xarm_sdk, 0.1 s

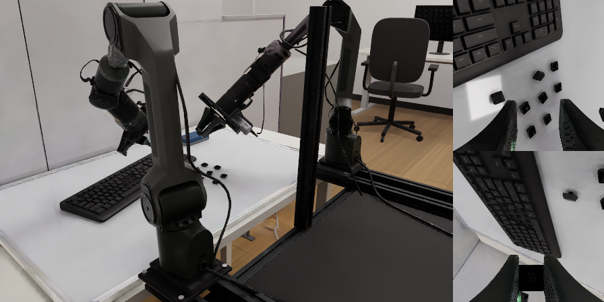R 293 -57 144, 37 65 -67, -89 3 -46, 16. L 333 92 153, 23 -67 -70, 0 -72 69, 27. Camera -427 667 480, 61 -70 -36, -75 -66 0
right.set_servo_cartesian([293.4, -57.0, 144.3, -145.5, 35.7, -69.9])
right.set_gripper_position(133)
left.set_servo_cartesian([332.7, 91.5, 153.2, 135.5, -9.6, 8.9])
left.set_gripper_position(230)

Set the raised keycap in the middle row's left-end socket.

right.set_servo_cartesian([301.3, -41.4, 152.1, -150.0, 47.2, -68.9])
right.set_gripper_position(78)
left.set_servo_cartesian([322.0, 81.8, 167.4, 127.1, -9.6, 7.9])
